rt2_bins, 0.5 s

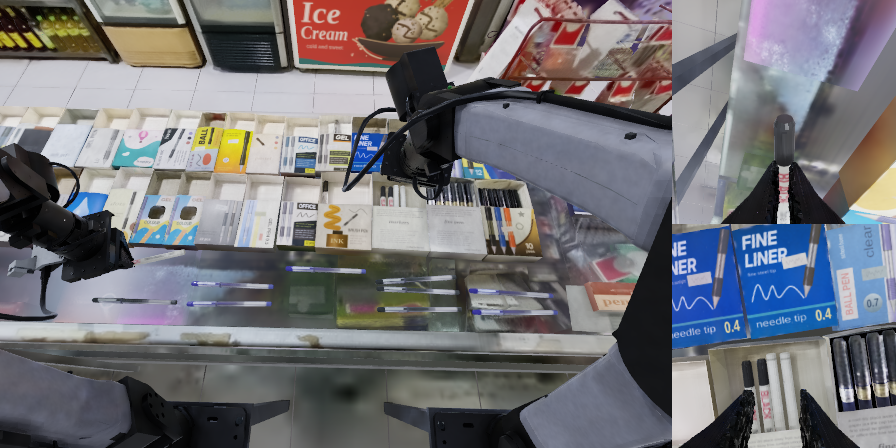R 400 -112 85, 40 -4 -92, -19 -98 -4, 29. L 249 374 14, 2 -10 -100, 96 27 0, 8. Camera 57 7 558, 45 1 -89, 2 -100 0

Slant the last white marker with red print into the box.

0 125 137 135 151 120 93 144 135 106 160 127 129 118 252
